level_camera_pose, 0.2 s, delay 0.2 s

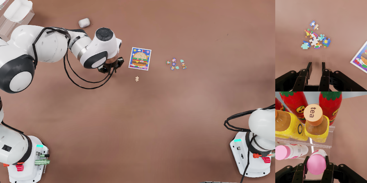R 843 1055 680, 30 95 -1, -7 1 -100, 41. L -131 1266 575, -1 100 0, 92 1 40, 24. Camera 1302, 0 94 34, 100 0 0
R711764420530595499493501400041 L467817394499600500592501540024

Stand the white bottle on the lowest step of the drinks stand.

R714763420534594497493500400001
